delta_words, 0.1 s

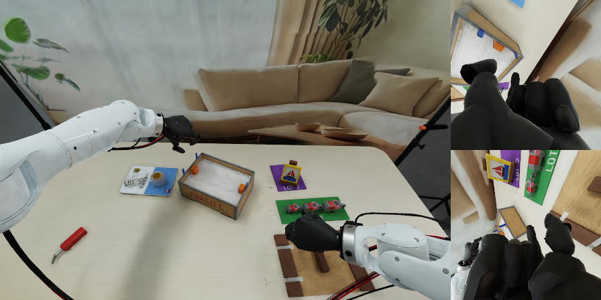R 217 589 270, 6 93 35, 88 12 -46, 32, tips -9 -132 193, -7 -171 191, -20 -127 109, -5 -129 101, 11 -125 93. L -145 509 540, 22 97 -13, 52 0 85, 33, tips -27 115 191, -28 157 186, -33 122 110, -15 126 104, -3 128 97. Camera 704, -1 70 72, 100 1 0

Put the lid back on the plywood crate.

R right 25 down 17 near 21 tipnear 1 ccw 9 tipright 2 open 4t500500500i500500500m500500500r500500500l500500500 L right 0 tipaway 0 open 3t500500500i500500500m500500500
